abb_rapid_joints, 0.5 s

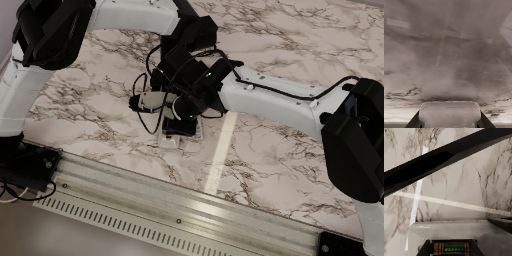R joints 66 129 97 -37 -16 -32, 172 84 38, -10 43 -90, 98 19 -2, 41. L joints -44 135 102 -73 23 -54, 232 92 15, -44 -11 -89, 23 -97 0, 51. Camera -101 -39 701, 39 9 -92, 28 -96 2
T_ROB_R: MoveAbsJ [66.0,129.2,97.3,-36.6,-16.1,-32.3], vmax, fine, tool0;
T_ROB_R: g_MoveTo 41.0;
T_ROB_L: MoveAbsJ [-44.1,135.0,101.8,-73.1,22.7,-53.5], vmax, fine, tool0;
T_ROB_L: g_MoveTo 51.3;

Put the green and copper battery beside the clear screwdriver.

T_ROB_R: MoveAbsJ [65.9,127.5,99.3,-40.5,-16.1,-32.4], vmax, fine, tool0;
T_ROB_R: g_MoveTo 36.7;
T_ROB_L: MoveAbsJ [-44.4,135.5,101.7,-72.7,21.5,-53.2], vmax, fine, tool0;
T_ROB_L: g_MoveTo 30.0;
